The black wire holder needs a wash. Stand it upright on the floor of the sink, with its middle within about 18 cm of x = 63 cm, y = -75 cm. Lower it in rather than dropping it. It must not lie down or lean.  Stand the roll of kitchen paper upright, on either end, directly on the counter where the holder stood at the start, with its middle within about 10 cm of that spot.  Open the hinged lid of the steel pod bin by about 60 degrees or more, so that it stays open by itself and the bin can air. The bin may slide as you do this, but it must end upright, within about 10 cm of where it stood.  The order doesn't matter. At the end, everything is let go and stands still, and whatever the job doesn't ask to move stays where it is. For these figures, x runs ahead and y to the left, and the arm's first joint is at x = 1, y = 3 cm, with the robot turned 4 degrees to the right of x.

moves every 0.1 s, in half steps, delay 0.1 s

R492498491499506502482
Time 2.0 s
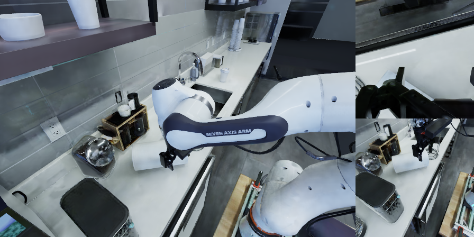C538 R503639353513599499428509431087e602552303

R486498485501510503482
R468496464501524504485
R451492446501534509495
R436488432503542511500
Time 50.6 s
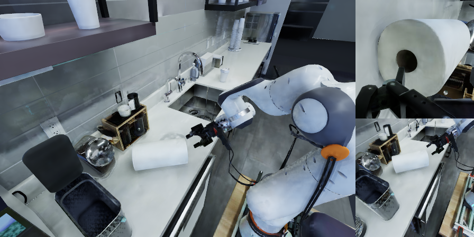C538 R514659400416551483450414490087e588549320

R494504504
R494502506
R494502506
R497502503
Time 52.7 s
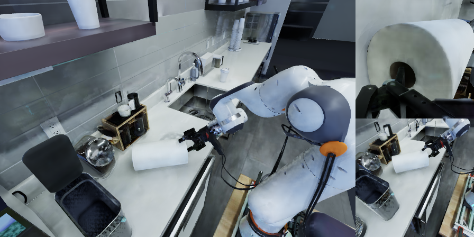C538 R504664397415550484451413492087e586549324

R478504503
R476504503
R477504505
R477504505
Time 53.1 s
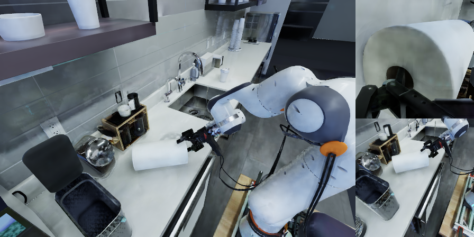C538 R502665397415550484451413492087e585550324

R477504505
R481504506502498501460
R485502508502498501460
R489502509502498501460
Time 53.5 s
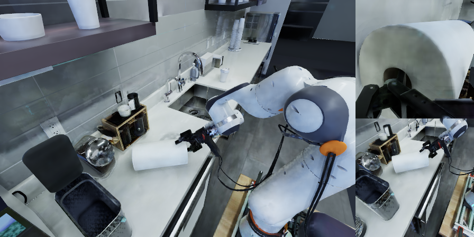C538 R500665396415550485451413492079e585550325

R489500509500500500460
R492504504500498500460
R493504502498498499460
R493504502500498500460
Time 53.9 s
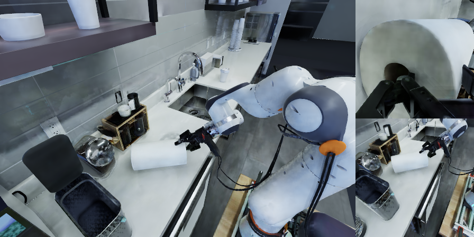C538 R499665397414549485451413491062e584550325

R495504503498498499460
R497504501
R500504500
R503504499
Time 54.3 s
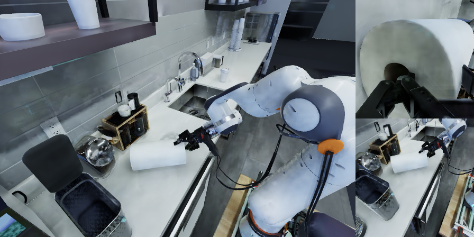C538 R498665397414549484451413491061e584550326

R504504499
R504502499
R505502497
R505502497
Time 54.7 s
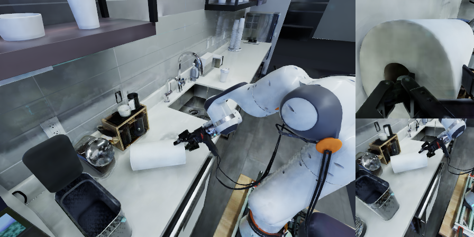C538 R498665398414549484452413491061e583550327

R505502497
R505502497
R505502497
R505502497
R505502497
R505502497
R505502497
R505502497
R503502497
R503502499
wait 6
R501490498
R499480497
R492454497
R484430497
R476398496
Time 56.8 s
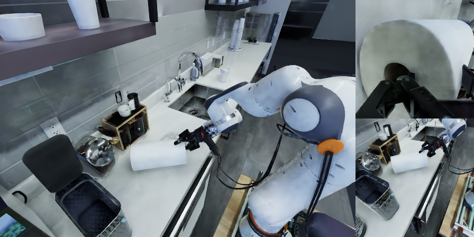C538 R499664397415550483450414492061e584550325

R465372497
R459348497505502504460
R453332497504502506460
R456324500505502504460
